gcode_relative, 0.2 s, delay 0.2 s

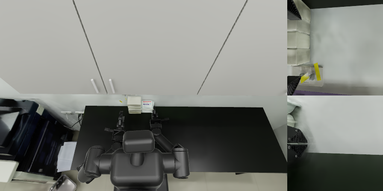R 597 -124 22, 96 4 -27, -27 -1 -96, 4. L 482 162 148, 100 -5 0, 0 0 100, 108. Camera -133 -37 1405, 53 1 -85, 1 -100 0

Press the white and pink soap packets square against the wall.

T1 G91 G1 X-15.7 Y-10.6 Z20.5 A0.1 B-1.3 C0.0 S44.3
T2 G91 G1 X0.0 Y0.0 Z0.0 A0.0 B0.0 C0.0 S107.7
